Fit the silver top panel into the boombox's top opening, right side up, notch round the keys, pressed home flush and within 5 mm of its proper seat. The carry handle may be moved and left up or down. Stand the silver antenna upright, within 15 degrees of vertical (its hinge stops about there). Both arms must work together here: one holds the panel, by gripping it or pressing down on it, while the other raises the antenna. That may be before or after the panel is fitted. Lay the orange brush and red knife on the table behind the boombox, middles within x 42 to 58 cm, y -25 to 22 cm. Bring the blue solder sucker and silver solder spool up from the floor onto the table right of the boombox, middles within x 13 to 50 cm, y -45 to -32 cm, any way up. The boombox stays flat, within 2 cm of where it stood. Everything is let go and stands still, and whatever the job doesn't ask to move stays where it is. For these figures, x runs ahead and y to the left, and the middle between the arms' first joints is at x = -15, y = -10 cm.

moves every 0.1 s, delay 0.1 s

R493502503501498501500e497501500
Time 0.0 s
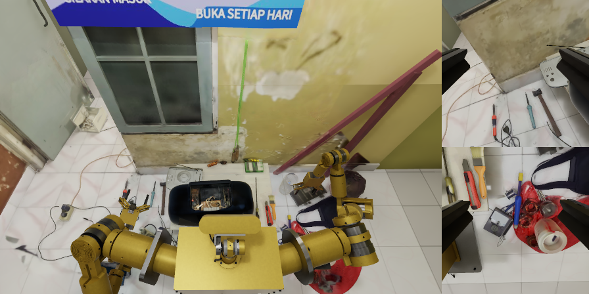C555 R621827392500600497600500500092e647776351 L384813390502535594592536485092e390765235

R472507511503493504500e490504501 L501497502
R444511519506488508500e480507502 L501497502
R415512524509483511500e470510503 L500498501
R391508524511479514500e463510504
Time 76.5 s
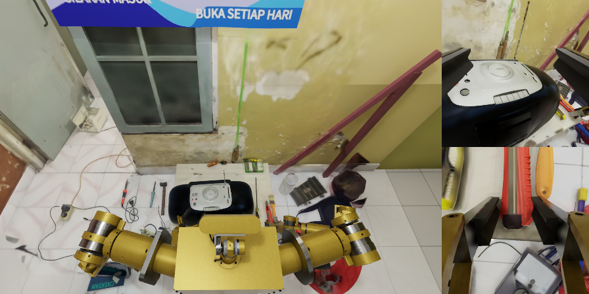C555 R582898373496589545600499510037e648785327 L469820366549514586585472456087e363790312

R500486501
R500485501
R500485501
R500485501
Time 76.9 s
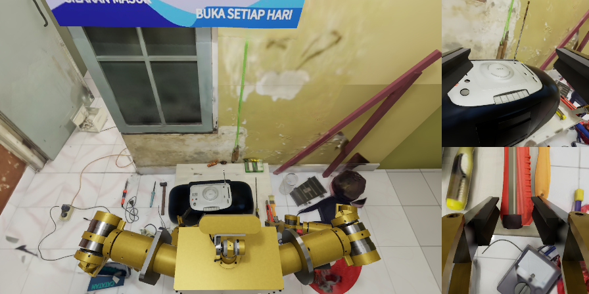C555 R582892372496589545600500509037e650784328 L469820366549514586585472456087e363790312

R500485501
R500491501
R500497501
hold
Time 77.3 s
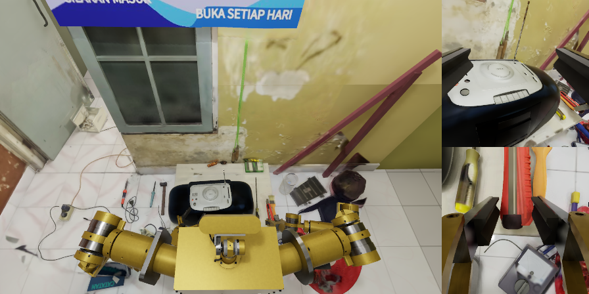C555 R582887373496589545600500510037e651783329 L469820366549514586585472456087e363790312

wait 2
R499501502500498500490e501499502
R496504508500494499490e499497508
R493507517500490497490e496495517
R490508526500485495490e493492526
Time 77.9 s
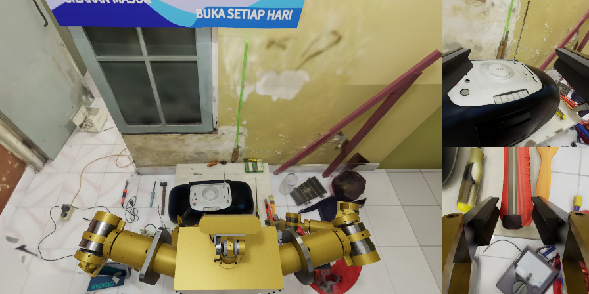C555 R581888374494589544599498516037e651782332 L469820366549514586585472456087e363790312

R489506536501482495490e492488532
R490503547502481494490e492484537
R493500557503481494490e491480539
R494494566505482494490e491476540
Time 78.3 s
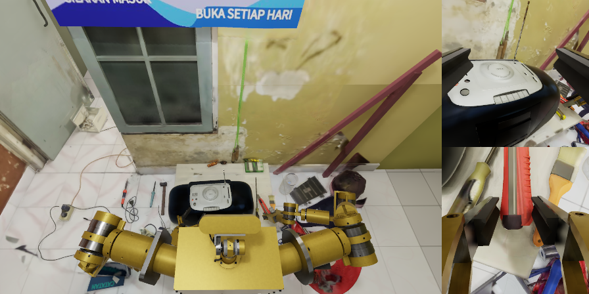C555 R577892388490590542590490543037e648777344 L469820366549514586585472456087e363790312

R498487572506483494490e491473539
R498480575507484495490e492472536
R502475576508487495490e493471531
R504472571508489495490e494473527
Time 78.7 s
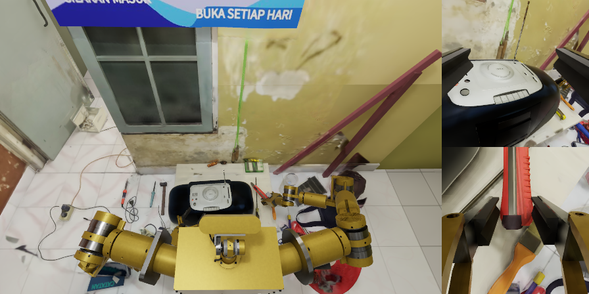C555 R576887416486588546575479563037e645767359 L469820366549514586585472456087e363790312

R504472562508492497490e495476522
R503476548507495498490e497481516
R502484530504496498490e498488509
R500493512e499495504
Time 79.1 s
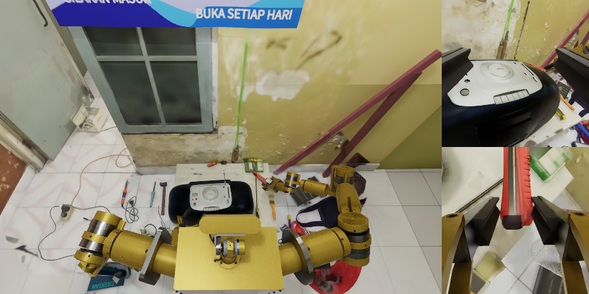C555 R577878437484584553566469569037e643758367 L469820366549514586585472456087e363790312

R500498503
hold
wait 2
R499499501e500501500
R495498504501499500490e498502499
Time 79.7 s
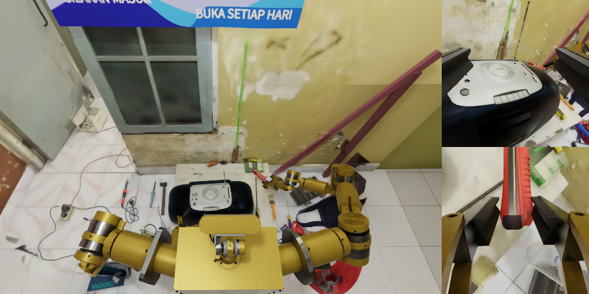C555 R577877439484583553565468569037e643757367 L469820366549514586585472456087e363790312

R491496507502498500490e496503499
R486495509502497500490e494505499
R481493511502496501490e492506499
R477491514503496501490e490507499
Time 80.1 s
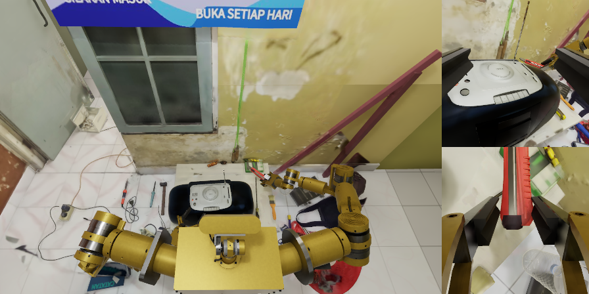C555 R573874443482582555562466571037e641758367 L469820366549514586585472456087e363790312

R476489517504495500490e488509498
R473488518504494500490e486510498
R473487520504495500490e485511497
R473486521504495500490e483511497
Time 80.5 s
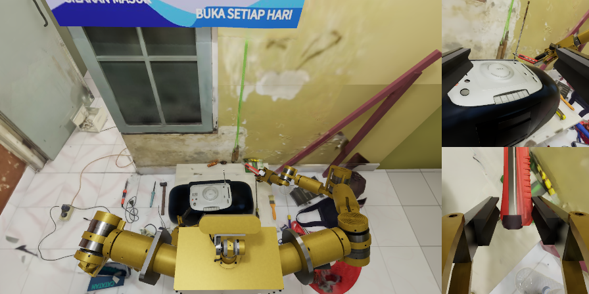C555 R563869451478578558556462573037e636762367 L469820366549514586585472456087e363790312

R472487520504494500490e483512496
R475487521505494500490e482512496
R477487521504495499490e481512495
R480488520504495498490e479512495
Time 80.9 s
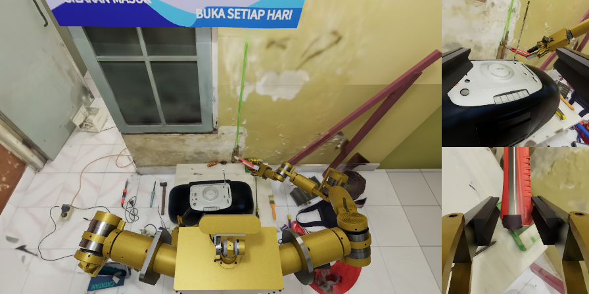C555 R553863460474575561548455575037e629767365 L469820366549514586585472456087e363790312

R481490519504495499490e479512494
R485493517504495499490e479512493
R489496516503496498490e479511493
R493500513502497497490e478511493
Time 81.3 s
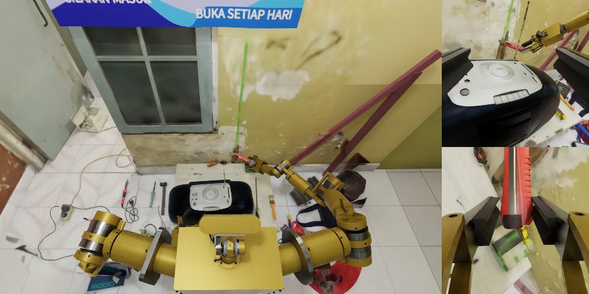C555 R547859469471571564539448576037e621771363 L469820366549514586585472456087e363790312

R495503511502497498490e478510492
R497507508501497498490e479510491
R500511504500497497490e479509491
R501513501500497497490e480508491
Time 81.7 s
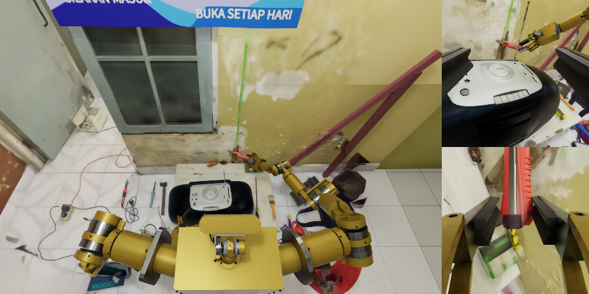C555 R546860474471571564532444576037e612775360 L469820366549514586585472456087e363790312

R503517498499497497490e481507491
R504521495498497497490e481506492
R503523491498497497490e482506492
R503524488497497498490e484506491
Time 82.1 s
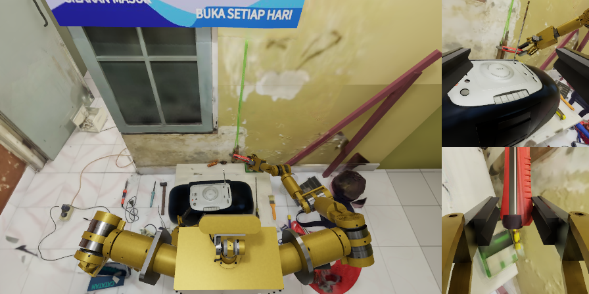C555 R548867474472573562523442578037e605778356 L469820366549514586585472456087e363790312

R503525486497497498490e485505492
R503525484497498498490e486505492
R502525482497497498490e487504492
R501525481497497498490e489503493
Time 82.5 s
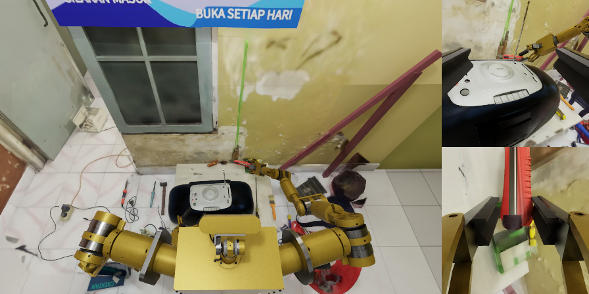C555 R550877468472576558516444581037e599780353 L469820366549514586585472456087e363790312

R500524481497498499490e490503494
R500521482497498499490e491502495
R499519483497498499490e492502496
R499515486498498499490e493501497
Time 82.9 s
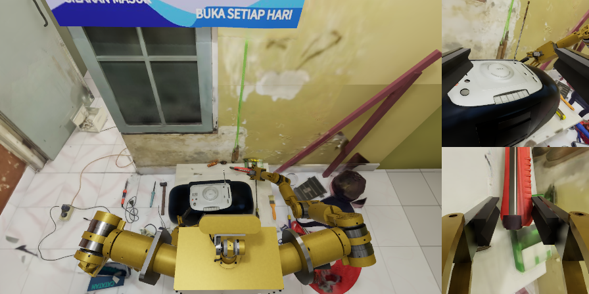C555 R550886461472579554511447584037e595781351 L469820366549514586585472456087e363790312

R499512488498499500490e495501497
R499509490e496501498
R499506494499499500490e498500499
R499503497e499499501
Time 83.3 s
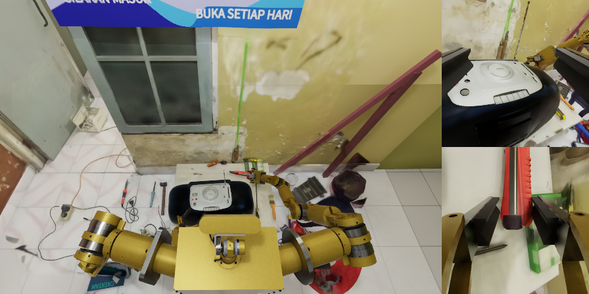C555 R550891456472581552509448585037e594782349 L469820366549514586585472456087e363790312

hold
hold
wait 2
R498505501
R497511503500501500490
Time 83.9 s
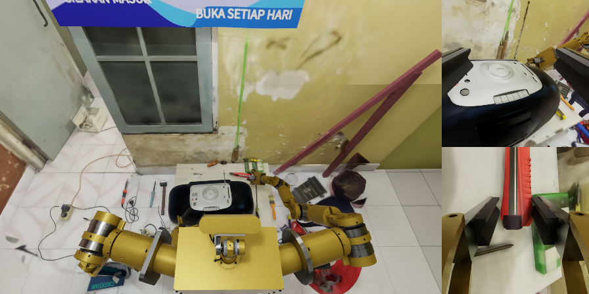C555 R550892455471581551508449586037e593781350 L469820366549514586585472456087e363790312

R498508502
R499501501499501500518
R500499500500500500518
R500499500500500500517
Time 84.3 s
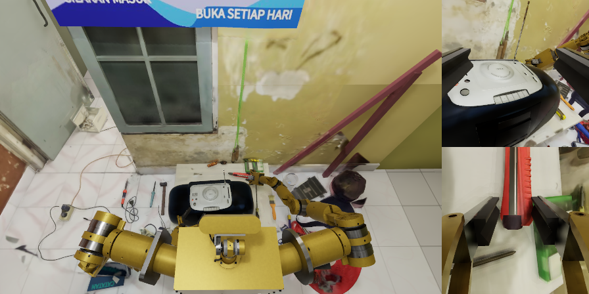C555 R548894456472581551510449586043e592778354 L469820366549514586585472456087e363790312

R500501499500500500506
hold
hold
hold
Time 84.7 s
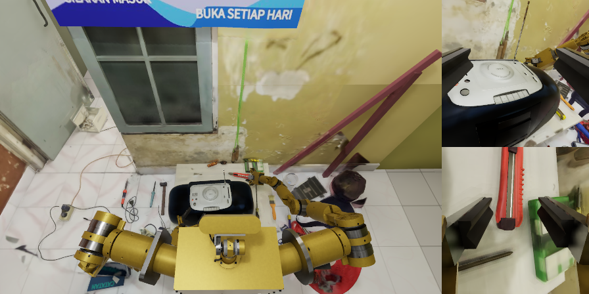C555 R548894457471581552509449585053e592779353 L469820366549514586585472456087e363790312

R504496498500500500496
R508492496
R511492495
R511492494
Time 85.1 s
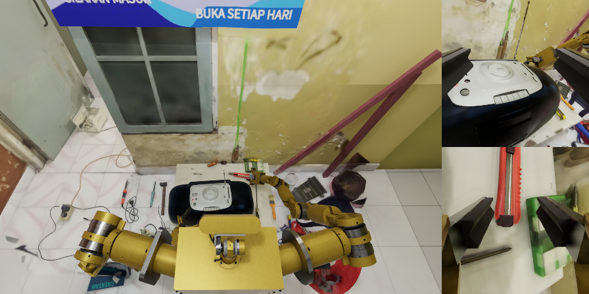C555 R550891456471581551510449585050e594782349 L469820366549514586585472456087e363790312

R511492494
R508495495
R508494495500500499493
R509492495500500500493
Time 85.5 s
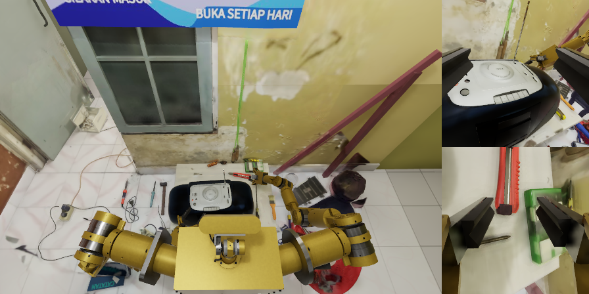C555 R553888454471581551510449585049e596786343 L469820366549514586585472456087e363790312

R509491495500500500495
R511491495
R510491495
R508494495
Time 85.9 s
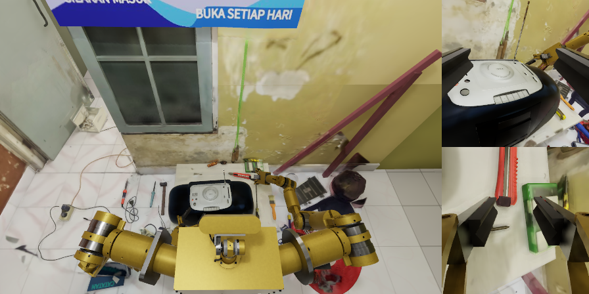C555 R557884452471581551510449586043e597789339 L469820366549514586585472456087e363790312

R504498498
hold
hold
hold
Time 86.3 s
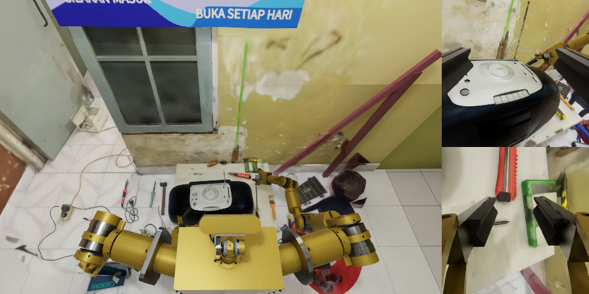C555 R559883451472581551510449586043e598790337 L469820366549514586585472456087e363790312

R500500499e501501498
R499500495499503502500e499502494
R499501489498506504500e497504489
R499502484497509506500e496506483
R499504479495512507500e495507479
R500504475494514508500e493507475
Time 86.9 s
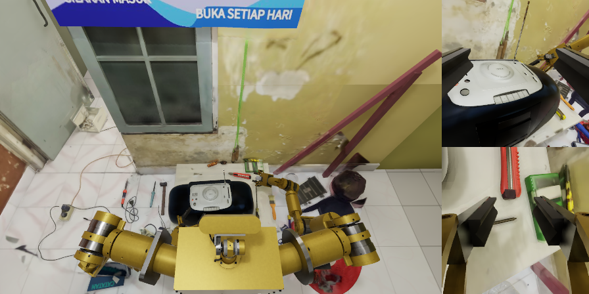C555 R560883447472581552522453585043e598792332 L469820366549514586585472456087e363790312

R502503472494516509500e492507471
R506503467494519509500e492507466
R510503464493521509500e492506463
R513502462492522510500e491505463
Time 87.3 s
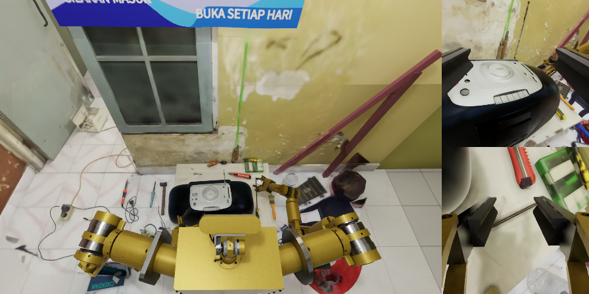C555 R562884436475582551550466579043e595794320 L469820366549514586585472456087e363790312

R517501461493523510500e491503462
R521500459493524509500e491501460
R524500457493525508500e491499461
R526498459493525507500e492497463
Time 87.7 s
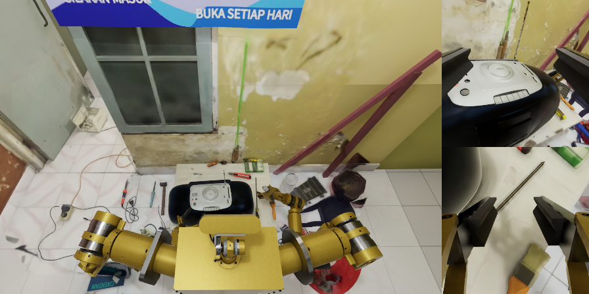C555 R570883421482584551579482558043e592795305 L469820366549514586585472456087e363790312

R528498459494524507500e492496465
R529496462495523506500e493495467
R528496462495522505500e493494470
R526494466496519503500e493493473
